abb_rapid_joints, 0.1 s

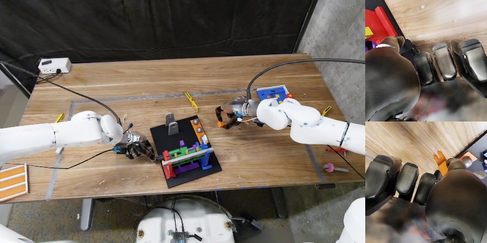R joints 7 -78 -87 -125 -11 -19 13, 519 -170 105, -6 18 -98, -98 -18 3, 20, tips -16 -151 237, -16 -179 239, 3 -143 142, 23 -147 143, 40 -148 124. L joints -31 57 120 -114 -51 36 -10, 422 109 36, -57 -47 -67, 65 24 -72, 15, tips -40 154 229, -41 179 230, -19 151 138, 1 153 133, 18 163 120. Camera 34 36 875, 55 -5 -83, -10 -100 0
T_ROB_R: MoveAbsJ [6.8,-77.5,-86.6,-124.7,-10.6,-19.0,13.4], vmax, fine, tool0;
T_ROB_R: g_MoveTo 19.6;
T_ROB_R: Set_thumb [-16.0,-150.9,237.1];
T_ROB_R: Set_index [-16.2,-179.2,238.5];
T_ROB_R: Set_middle [2.9,-143.3,141.8];
T_ROB_R: Set_ring [22.9,-146.8,142.9];
T_ROB_R: Set_little [39.9,-148.3,124.4];
T_ROB_L: MoveAbsJ [-30.8,57.1,120.4,-113.7,-50.6,35.7,-9.6], vmax, fine, tool0;
T_ROB_L: g_MoveTo 15.0;
T_ROB_L: Set_thumb [-39.8,154.2,228.9];
T_ROB_L: Set_index [-41.1,179.0,229.7];
T_ROB_L: Set_middle [-19.3,150.6,138.3];
T_ROB_L: Set_ring [1.2,152.5,133.1];
T_ROB_L: Set_little [17.9,163.5,120.4];

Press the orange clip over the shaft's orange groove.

T_ROB_R: MoveAbsJ [5.5,-80.2,-85.5,-122.9,-2.8,-11.6,7.9], vmax, fine, tool0;
T_ROB_R: g_MoveTo 0.0;
T_ROB_R: Set_thumb [-16.2,-150.6,237.2];
T_ROB_R: Set_middle [2.8,-143.4,141.7];
T_ROB_L: MoveAbsJ [-31.0,57.3,120.3,-113.7,-50.4,35.7,-9.1], vmax, fine, tool0;
T_ROB_L: g_MoveTo 0.0;
T_ROB_L: Set_index [-41.0,178.7,229.6];
T_ROB_L: Set_middle [-19.3,150.6,138.4];
